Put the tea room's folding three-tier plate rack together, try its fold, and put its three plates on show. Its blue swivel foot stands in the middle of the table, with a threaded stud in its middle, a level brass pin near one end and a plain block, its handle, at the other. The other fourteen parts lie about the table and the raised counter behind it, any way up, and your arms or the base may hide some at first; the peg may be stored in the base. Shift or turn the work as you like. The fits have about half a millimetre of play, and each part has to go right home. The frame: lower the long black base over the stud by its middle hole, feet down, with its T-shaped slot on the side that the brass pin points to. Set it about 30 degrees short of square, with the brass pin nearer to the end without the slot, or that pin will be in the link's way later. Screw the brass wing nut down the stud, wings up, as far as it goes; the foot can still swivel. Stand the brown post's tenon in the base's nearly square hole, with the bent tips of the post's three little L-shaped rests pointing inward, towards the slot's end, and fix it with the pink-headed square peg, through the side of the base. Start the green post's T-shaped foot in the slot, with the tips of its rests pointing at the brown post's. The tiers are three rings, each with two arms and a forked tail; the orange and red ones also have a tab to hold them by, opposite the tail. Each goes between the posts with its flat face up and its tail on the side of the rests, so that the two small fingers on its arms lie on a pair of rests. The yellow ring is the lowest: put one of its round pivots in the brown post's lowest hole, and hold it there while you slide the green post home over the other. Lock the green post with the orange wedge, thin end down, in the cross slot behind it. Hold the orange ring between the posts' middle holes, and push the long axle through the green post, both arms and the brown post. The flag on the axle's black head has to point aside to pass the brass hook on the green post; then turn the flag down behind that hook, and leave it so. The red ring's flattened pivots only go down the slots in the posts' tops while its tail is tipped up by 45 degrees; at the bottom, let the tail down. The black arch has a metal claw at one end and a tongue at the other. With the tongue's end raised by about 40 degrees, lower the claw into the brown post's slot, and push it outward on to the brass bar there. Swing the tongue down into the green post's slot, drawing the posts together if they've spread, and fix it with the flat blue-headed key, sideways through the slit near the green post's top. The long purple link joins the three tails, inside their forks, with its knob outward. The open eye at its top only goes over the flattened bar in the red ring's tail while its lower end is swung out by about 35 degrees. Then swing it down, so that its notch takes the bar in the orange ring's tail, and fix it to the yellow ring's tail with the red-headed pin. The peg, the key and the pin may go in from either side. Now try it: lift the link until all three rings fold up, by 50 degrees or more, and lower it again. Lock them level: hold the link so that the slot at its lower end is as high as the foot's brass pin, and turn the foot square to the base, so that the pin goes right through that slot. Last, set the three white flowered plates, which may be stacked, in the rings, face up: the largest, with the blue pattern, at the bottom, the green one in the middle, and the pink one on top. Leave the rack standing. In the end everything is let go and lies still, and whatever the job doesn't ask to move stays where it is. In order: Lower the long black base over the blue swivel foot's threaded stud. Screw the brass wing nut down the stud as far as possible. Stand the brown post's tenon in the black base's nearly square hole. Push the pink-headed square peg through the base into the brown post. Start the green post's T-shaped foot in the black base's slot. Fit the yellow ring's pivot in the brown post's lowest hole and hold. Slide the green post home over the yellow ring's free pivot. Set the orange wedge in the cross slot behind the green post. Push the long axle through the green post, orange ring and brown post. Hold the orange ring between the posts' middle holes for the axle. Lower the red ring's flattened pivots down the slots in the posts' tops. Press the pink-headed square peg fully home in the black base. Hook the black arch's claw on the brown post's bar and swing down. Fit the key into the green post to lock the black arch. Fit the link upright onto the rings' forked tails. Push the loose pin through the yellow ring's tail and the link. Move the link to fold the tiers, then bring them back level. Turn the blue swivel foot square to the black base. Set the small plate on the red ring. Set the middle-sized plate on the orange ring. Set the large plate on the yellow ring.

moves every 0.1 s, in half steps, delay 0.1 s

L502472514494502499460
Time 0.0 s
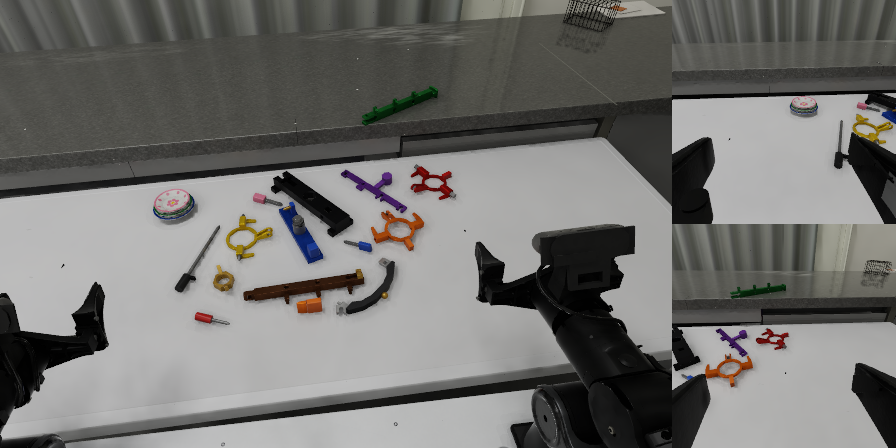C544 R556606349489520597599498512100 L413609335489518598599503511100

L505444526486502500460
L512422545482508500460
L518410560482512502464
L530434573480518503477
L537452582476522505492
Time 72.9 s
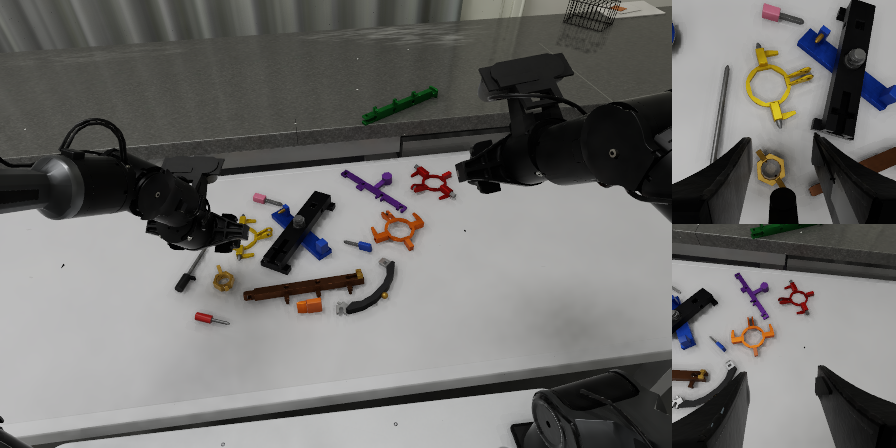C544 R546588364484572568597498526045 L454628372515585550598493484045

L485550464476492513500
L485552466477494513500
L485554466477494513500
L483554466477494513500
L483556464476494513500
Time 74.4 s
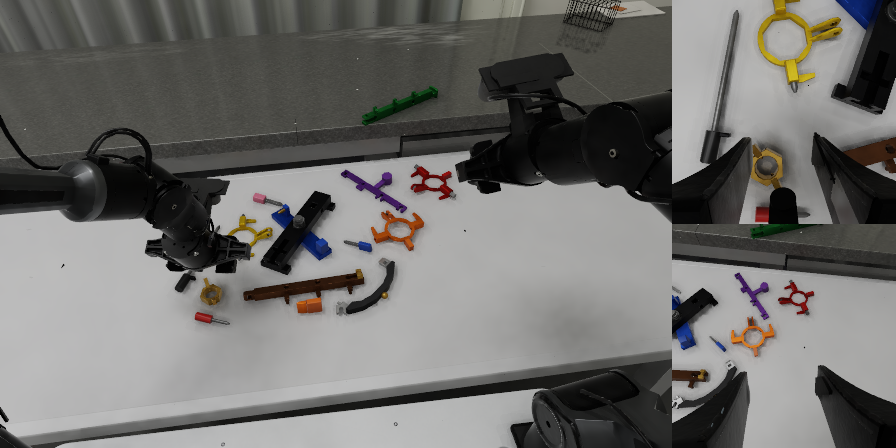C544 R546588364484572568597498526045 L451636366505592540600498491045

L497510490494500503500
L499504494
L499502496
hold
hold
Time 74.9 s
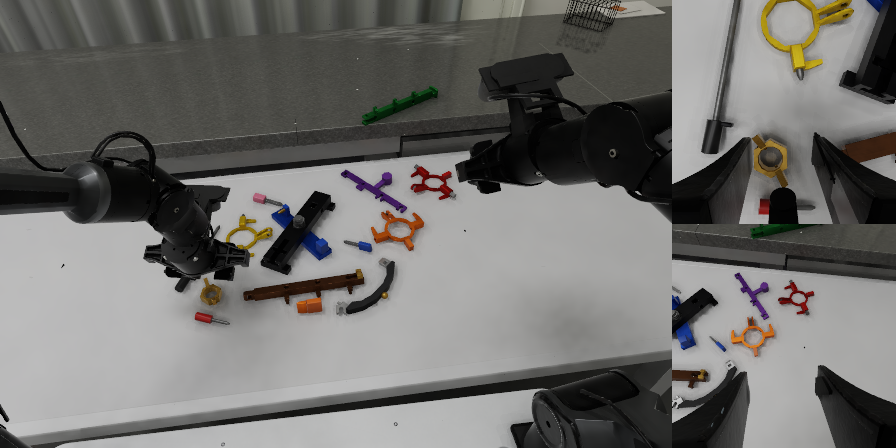C544 R546588364484572568597498526045 L450638365504593537600500491045

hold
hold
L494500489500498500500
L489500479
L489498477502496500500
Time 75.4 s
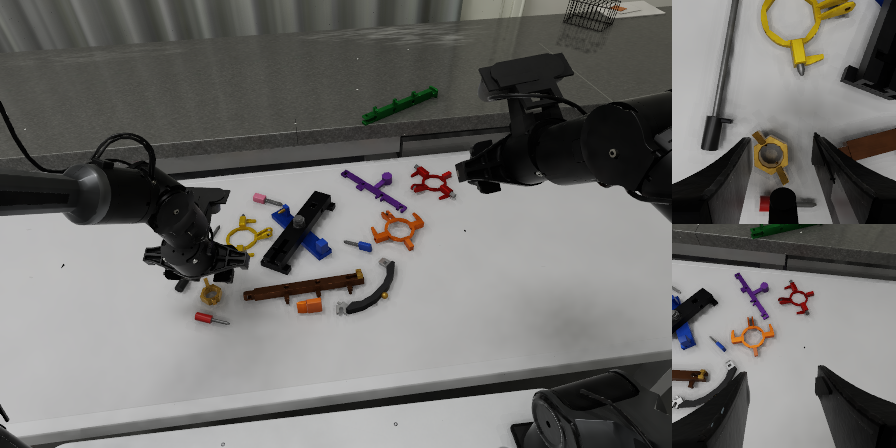C544 R546588364484572568597498526045 L450638363503593536600500491045

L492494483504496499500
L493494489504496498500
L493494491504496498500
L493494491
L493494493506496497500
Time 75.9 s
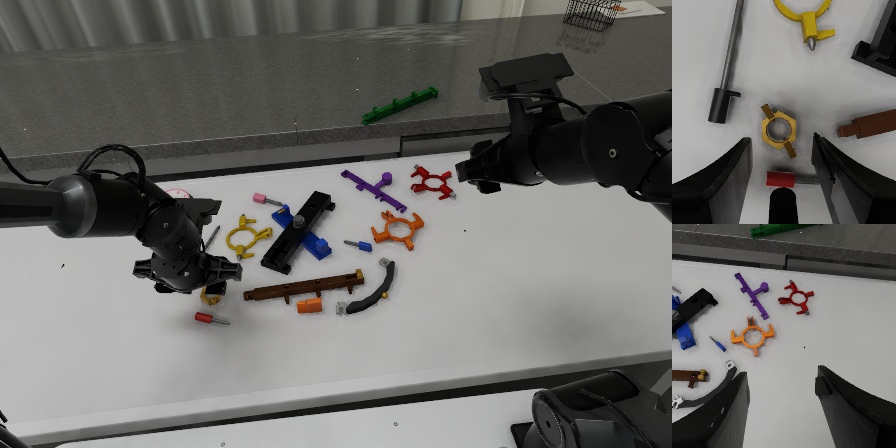C544 R546588364484572568597498526045 L448639358502594535600500494045

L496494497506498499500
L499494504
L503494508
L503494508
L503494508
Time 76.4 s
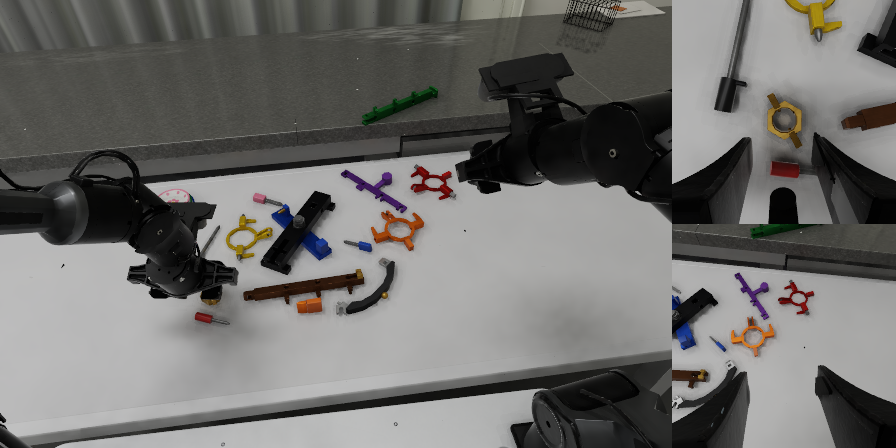C544 R546588364484572568597498526045 L447639357501594535600500495045

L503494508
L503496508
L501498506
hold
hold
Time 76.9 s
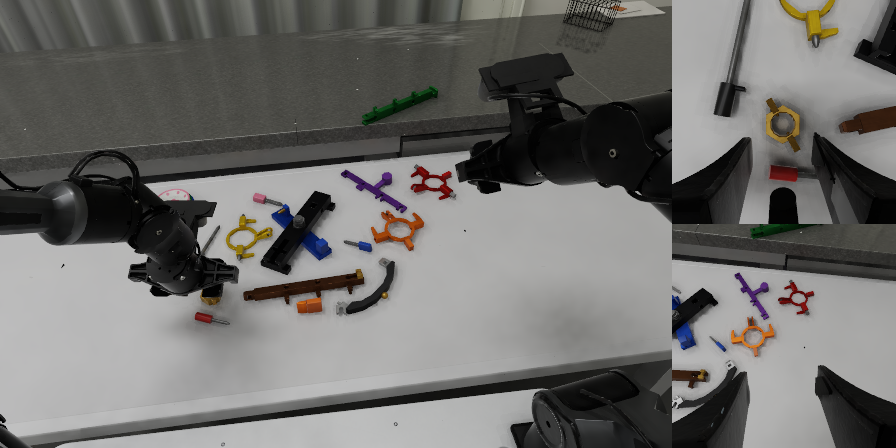C544 R546588364484572568597498526045 L447638357502593537600500495045

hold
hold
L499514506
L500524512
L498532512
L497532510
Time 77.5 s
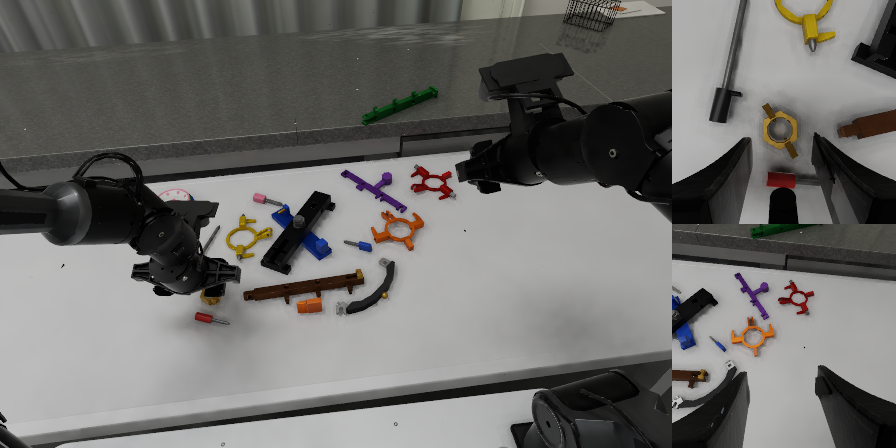C544 R546588364484572568597498526045 L448639359503593538600499494045

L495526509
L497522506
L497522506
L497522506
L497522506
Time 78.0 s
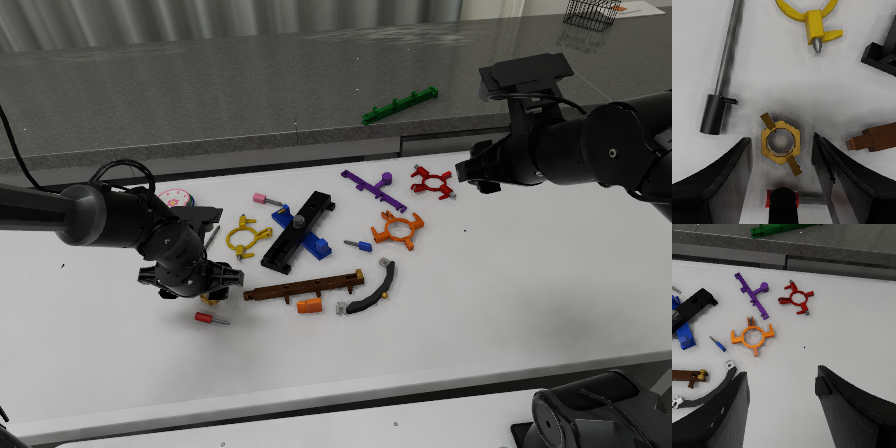C544 R546588364484572568597498526045 L448644361503593538600499494045

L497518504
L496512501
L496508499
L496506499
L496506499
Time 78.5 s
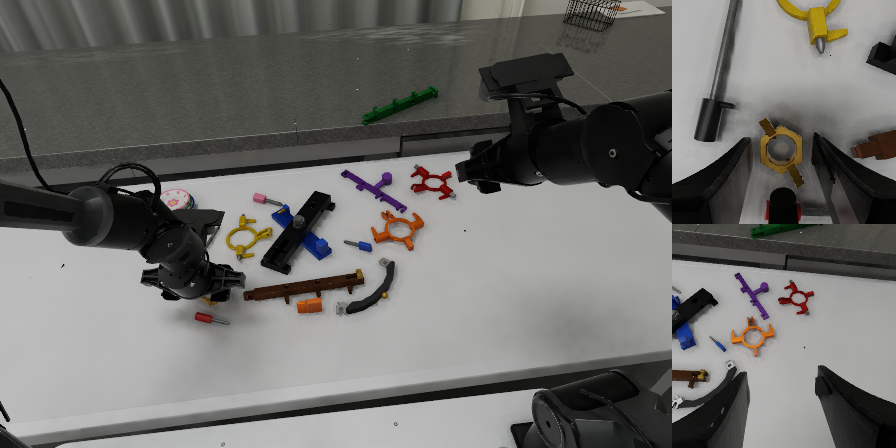C544 R546588364484572568597498526045 L448646361503593538600500494045

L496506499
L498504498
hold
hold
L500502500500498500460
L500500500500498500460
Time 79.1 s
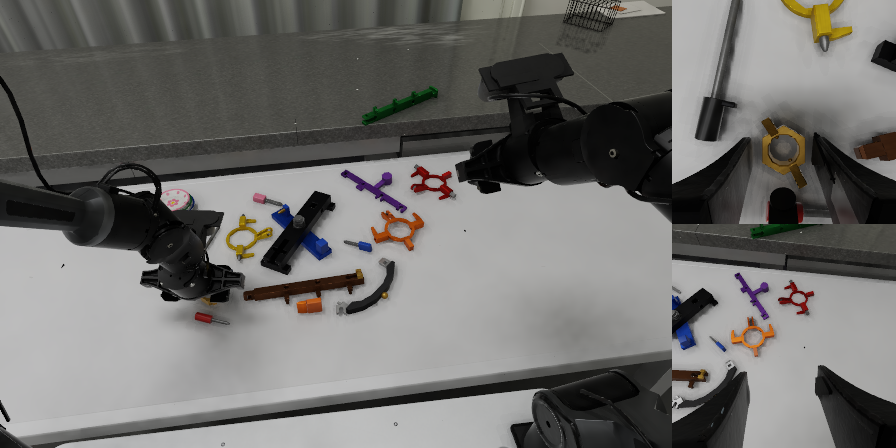C544 R546588364484572568597498526045 L447646361502593537600500495030

L500500500500500500470
L500500498500502500470
L500500498500502500470
hold
hold
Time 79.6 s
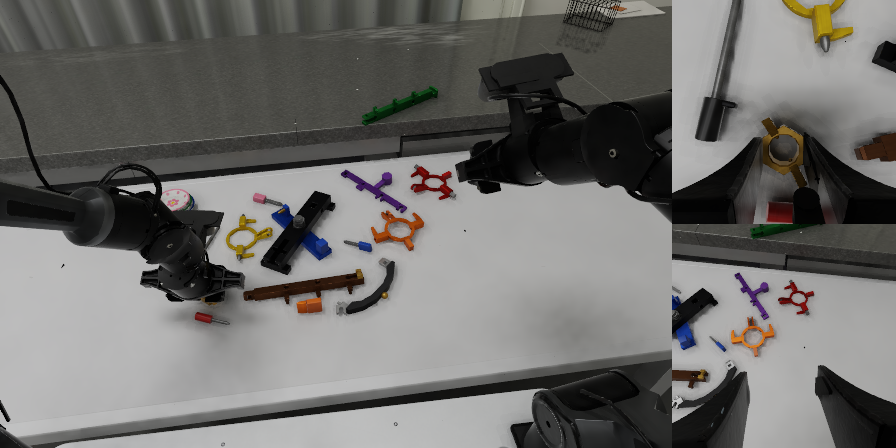C544 R546588364484572568597498526045 L447646361502593537600500495030

hold
hold
L498478502
L499454504500498500490
L505428507500504502490
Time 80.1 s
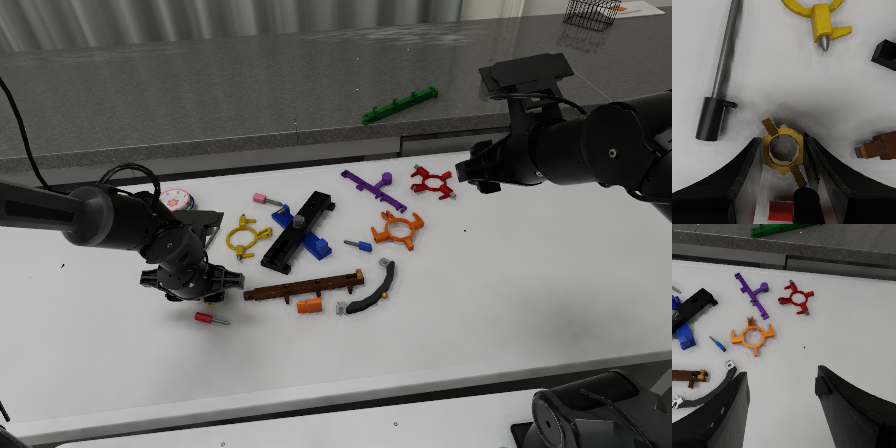C544 R546588364484572568597498526045 L447645361502593537600500494030

L514408516500510500490
L530424528498526500490
L541446539496538502490
L548464546498546502490
L549476548498548502490
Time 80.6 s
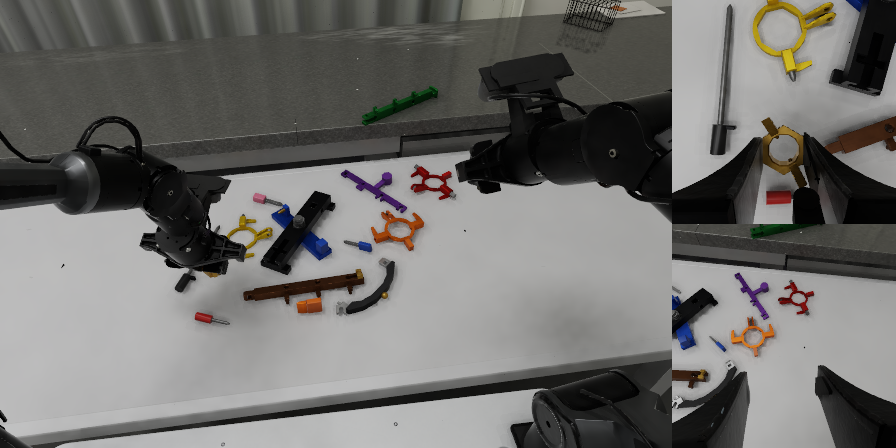C544 R546588364484572568597498526045 L452633366507594535598501479030

L551480550500548500490
L553480552500548498490
L556476555502548498490
L558472555504548498490
L558470555504548498490
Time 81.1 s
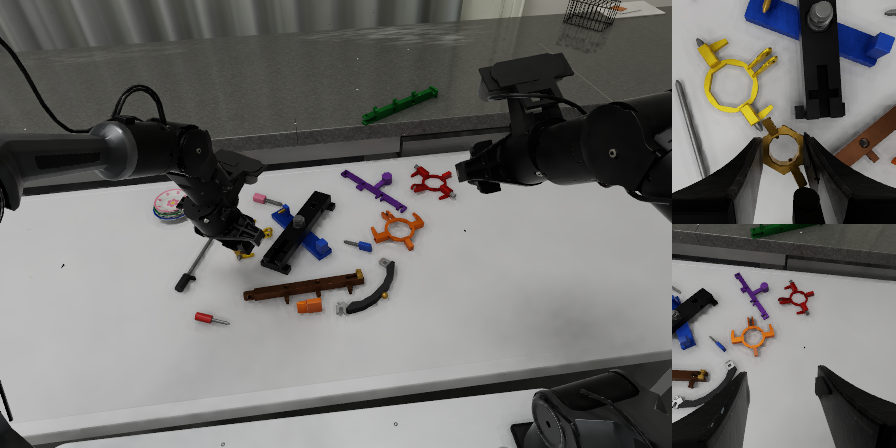C544 R546588364484572568597498526045 L461632376517594528585501447030

L560468555503548496490
L559466553501548496490
L559464549501548496490
L556464543503548494490
L556464539503548494490
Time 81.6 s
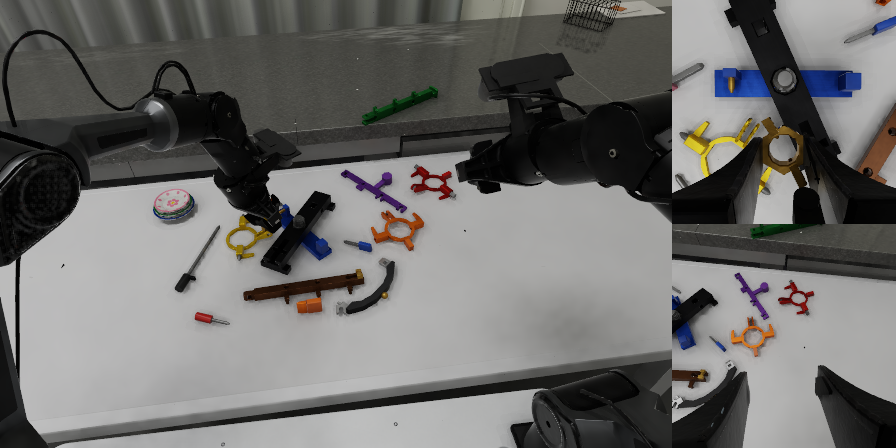C544 R546588364484572568597498526045 L471632387525595519561500421030

L542464525503532492490
L539464519503532492490
L539466517503532492490
L538464515505530491490
L529470508505518489490
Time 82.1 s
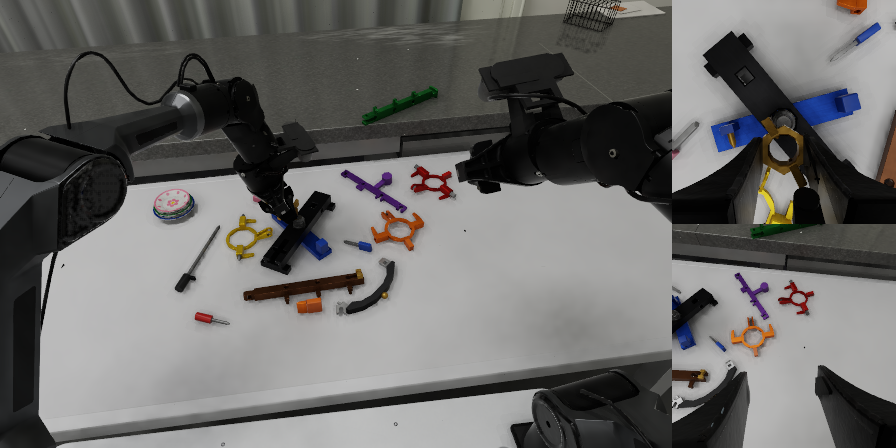C544 R546588364484572568597498526045 L478633394530595511537499407030

L522472501503508490490
L518474498503504490490
L518472500505502491490
L516476500505500491490
L516482500505498491490
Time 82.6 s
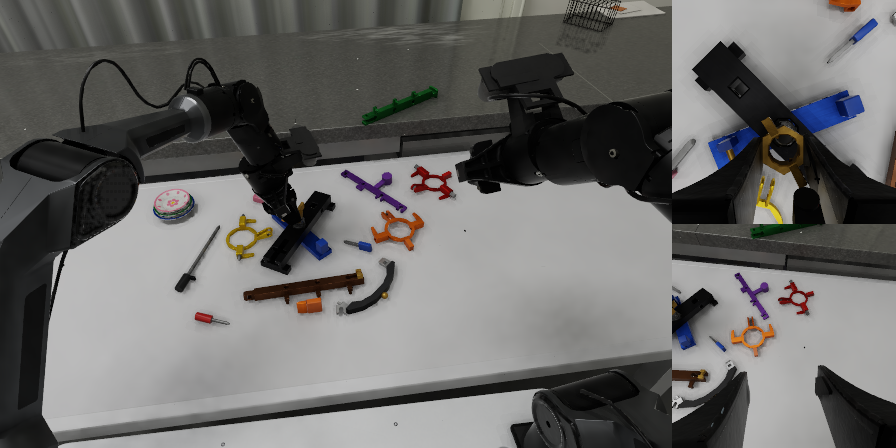C544 R546588364484571568597498526045 L479635395531595509533499405030

L516486500503498492490
L514484498503500492490
L512484496501500494490
L511484494501500494490
L511484494499498494490
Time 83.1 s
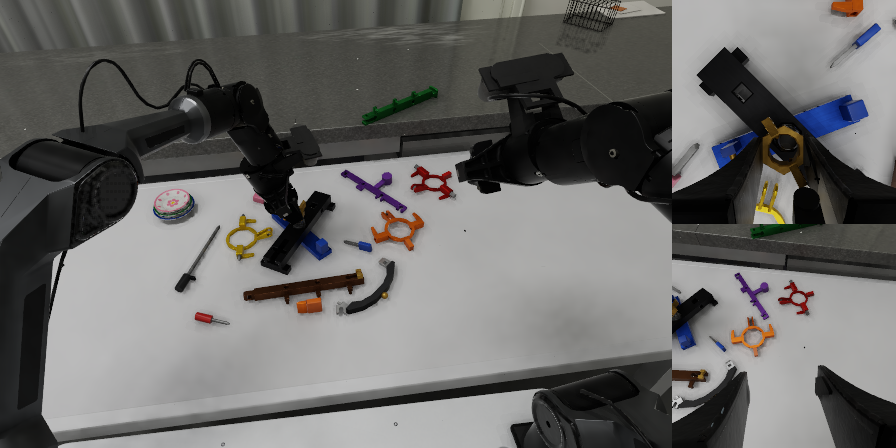C544 R546588364484571568597498526045 L480635395532594511532500405030

L511484494499498494490
L511484494499498494490
L511484494
L507486495
L508486497
L506484499
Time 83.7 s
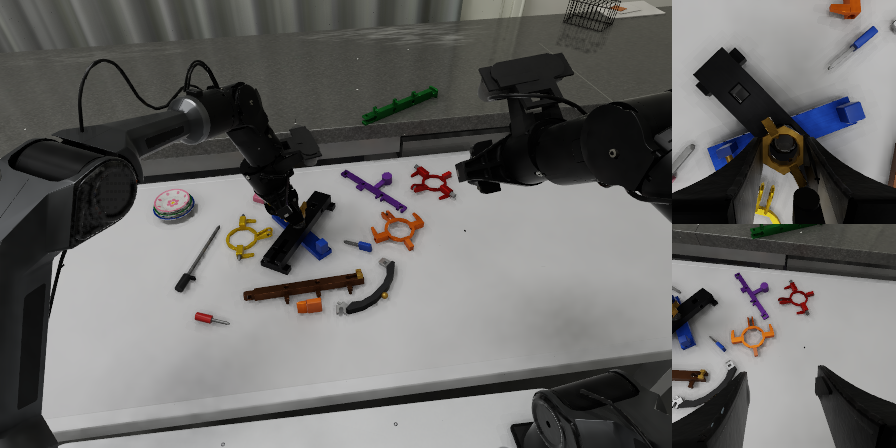C544 R546588364484571568597498526045 L480636395533594510534498406030

L504484501
L504484501
L504486501
L502490502
L502492502
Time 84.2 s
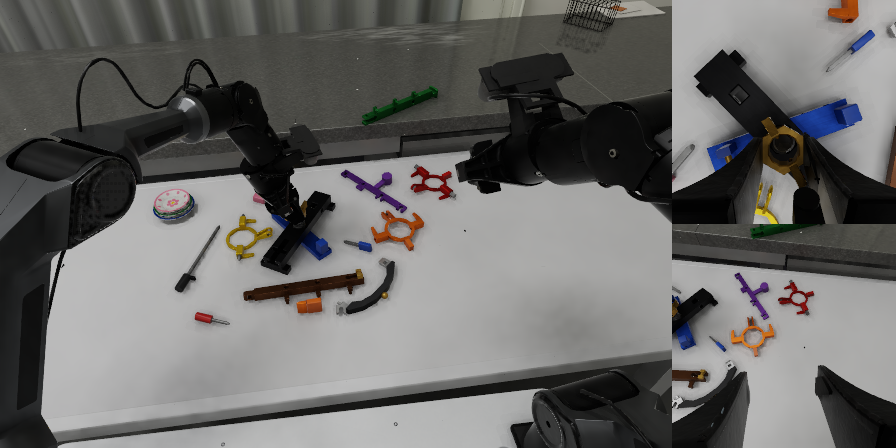C544 R546588364484571568597498526045 L481635395534593511534498406030

L500494500
hold
hold
hold
hold
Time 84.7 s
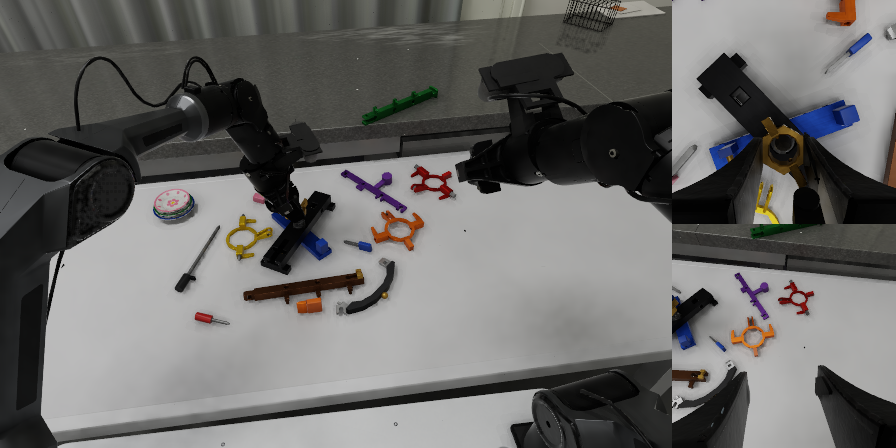C544 R546588364484571568597498526045 L481634395534593511534499406030

L502508502
L506514501498502502490
L504514501
L502514500
L498516498
L496516499
L498516498
L498516498
L498516500
L498516502
L494516503
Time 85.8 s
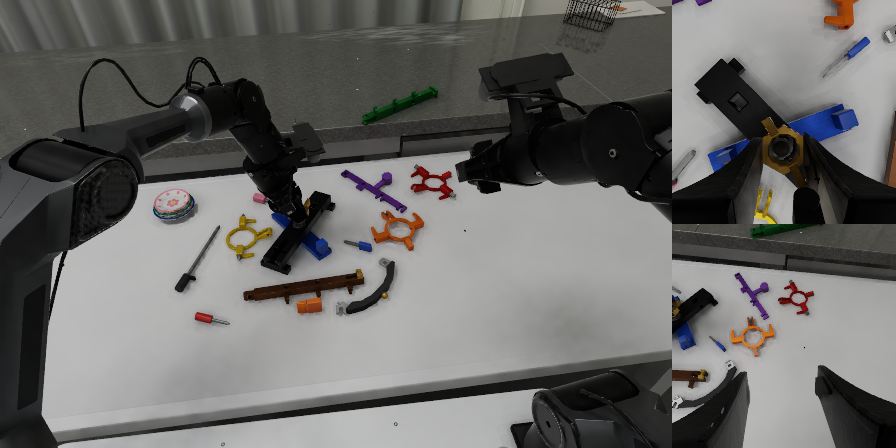C544 R546588364484571568597498526045 L482634395534593511533499406030

L493512505
L492508503
L492506503
L494508503
L496508501
L496508501
L498508500
L498508502
L498508502
L497508504
L495510505
L493510505
L492508503
L494512503
L496518502
L496516502
L497514504
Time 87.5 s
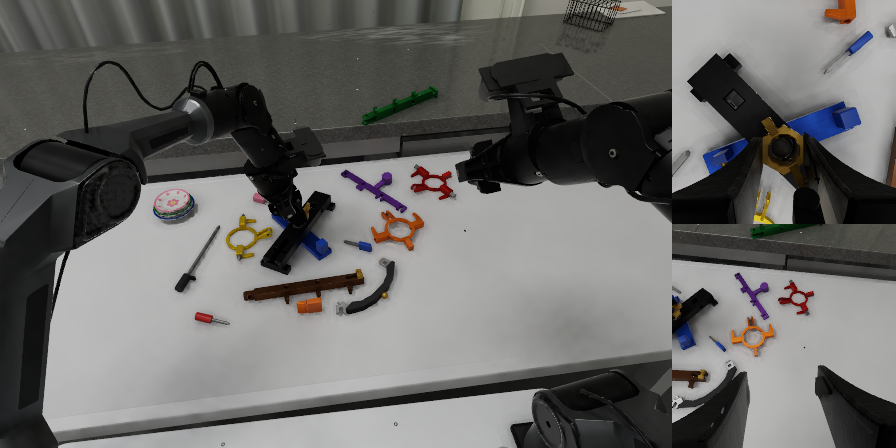C544 R546588364484571568597498526045 L482636394534594509533498406030

L499512504
L497512504
L497512504
L499510504
L498510502
L498508500
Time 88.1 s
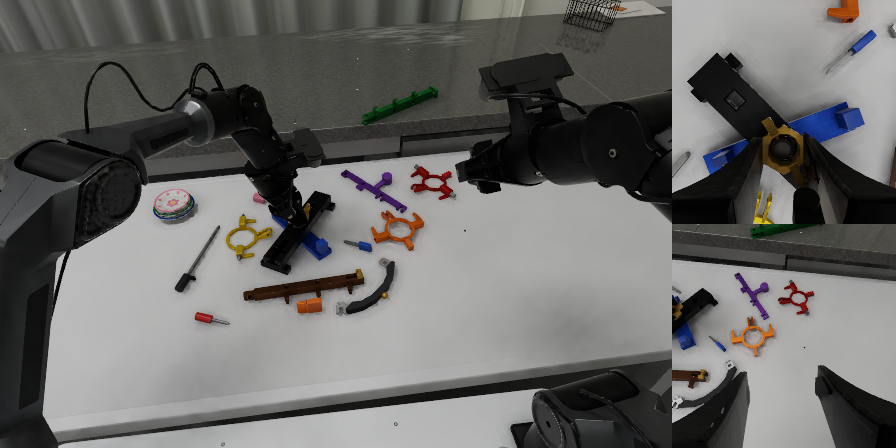C544 R546588364484571568597498526045 L482636395534594510533498406030

L498508500
L498508500
L498508498
L498508498
L498506498
L498506498
L498506498
L498506498
L498506498
L498506498
L498506498
L498504498
L500504498
L500506498
L500506498
L498504498
L498504498
L500504498
L496506501
L492506501
L494506501
L494506499
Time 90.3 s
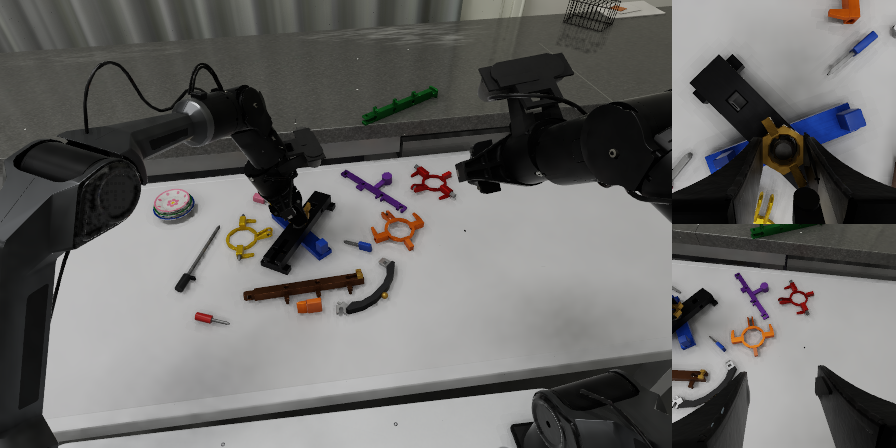C544 R546588364484571568597498526045 L482636395534593511533499405030

L494506499
L494506499
L494506499
L494506499
L494506499
L494506499
L494506499
L494506499
L494506499
L494506499
L494506499
L496500499
L498494496
L496496497
L496496497
L496498497
L495500495
L497498494
L499500496
hold
L498500498
L494500501
L492500501
L494500499
L492500499
L494502497
L495502495
L498502496
L499502496
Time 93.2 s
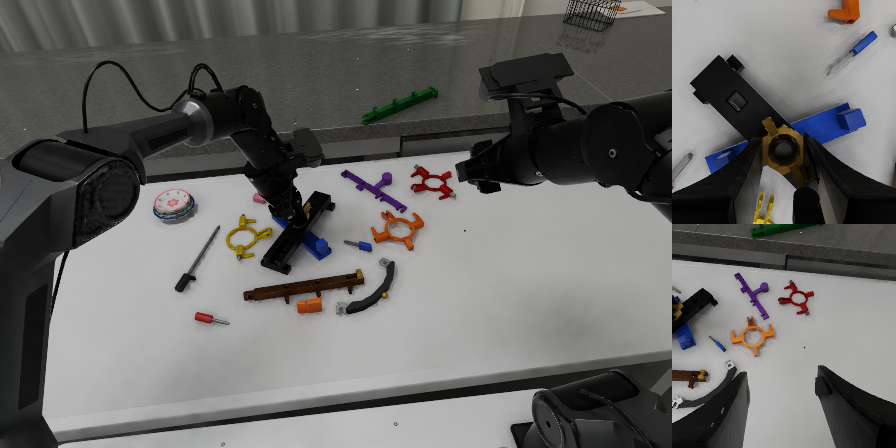C544 R546588364484571568597498526045 L482636395534593511532499405030

L498502498
L498504500
L496504501
L494504501
L492504501
L492504499
L494508499
L498512498
L498512498
L498512498
L496512499
L496512499
L498512498
L496512499
L496512499
L498512498
L498512498
L496512499
L496512499
L498512498
L496512499
L494508499
L492506499496498501490
L492506499
L494506499
L494506499
L494506499
L494508499
L494506499
L494506499
L494506499
L494506499
L494506499
L494506499
L494506499
L494506499
L494500499
L494494499
L494496497
L496496497
L494496499
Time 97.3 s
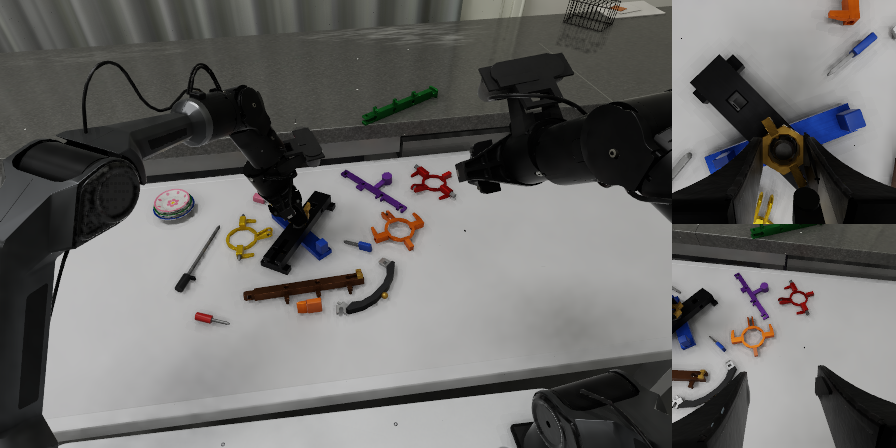C544 R546588364484571568597498526045 L482636395535593511533498406030

L494498497
L496498497
L498498496
L498500498
L496500499
L496500499
L494500499
L494500499
L494500499
L496502499
L496502497
L498502496
hold
L498502498
hold
L498504498
L496504501
L496504501
L494504501
L496508501
L498512500
L498512500
L498512498
L498512498
L498512498
L496512499
L498512498
L498512498
L496512499
L496512499
L498512498
L498512498
L496512499
L496512499
L496508499
L494506499
L494506499
L494506499
L494506499
L494506499
L494506499
L494506499
L494506499
L494506499
L494506499
L494506499
L494506499
L494508499
L494506499
L494500499
L494494497
L494496499
L494496501
L494496501
L496498501
hold
L500498500
hold
L500500502
L498500502
L496500502
hold
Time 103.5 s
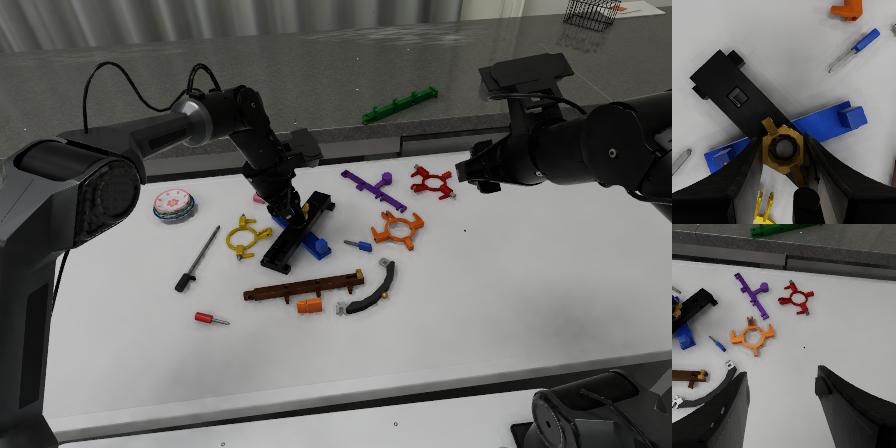C544 R546588364484571568597498526045 L481638395534594509534497406030

L502486504
L504488501
L504488501
L506488501
L508488499
L508490501
L506490503
L504490503
L502490504
L502490504
L502490502
L504494501
L506500501
L506500501
L504498501
L504498501
L504498501
L504498501
L506498501
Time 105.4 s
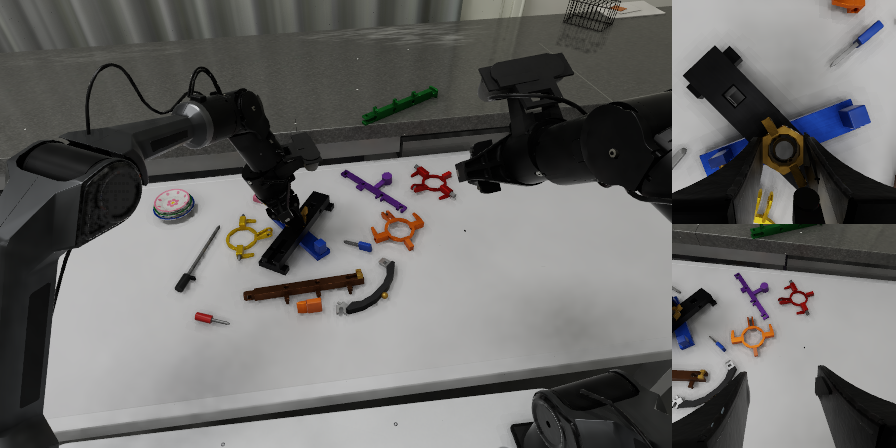C544 R546588364484571568597498526045 L480638395533594509533497406030

L504500501
L504500501
L504498501
L504498501
L504500501
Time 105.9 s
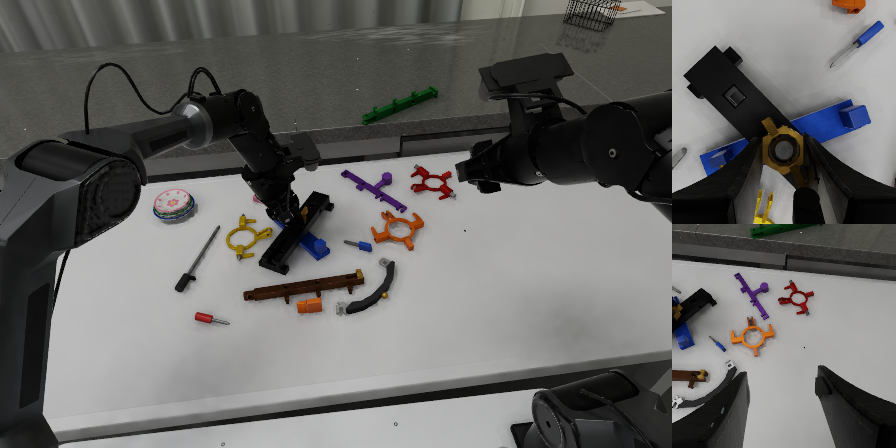C544 R546588364484571568597498526045 L480638395534594509533497406030

L504498501
L504498501
L500502502502512500490
L498502500504524499490
L498502500502534500490
L498502498500536500490
L498502498498538500490
L498502498498538500490
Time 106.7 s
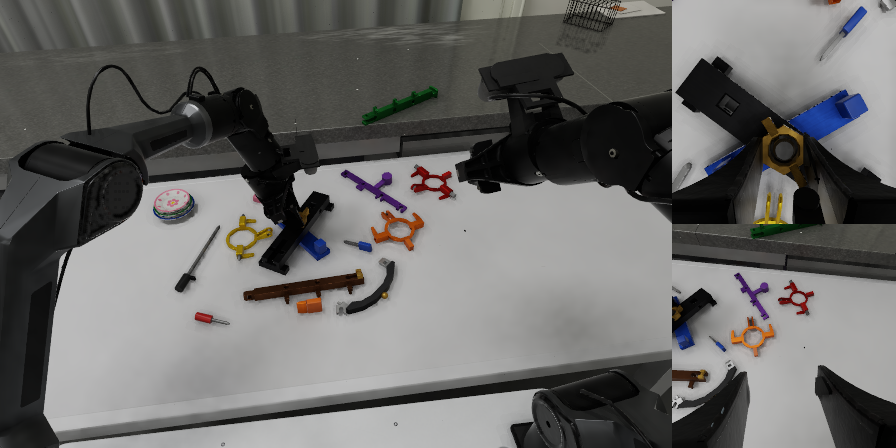C544 R546588364484571568597498526045 L480639395535594504513499401030

L498502498498526498490
L498502498496512499490
hold
hold
hold
